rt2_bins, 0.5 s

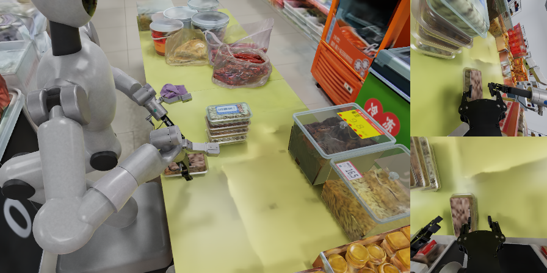R 324 -197 75, 28 21 -94, -9 -97 -24, 50. L 332 -68 100, 52 -68 -52, -6 -63 77, 51. Camera 242 -848 887, 16 70 -70, 98 -22 0

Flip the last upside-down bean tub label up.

0 123 126 128 127 129 128 75 128 128 122 128 127 128 76
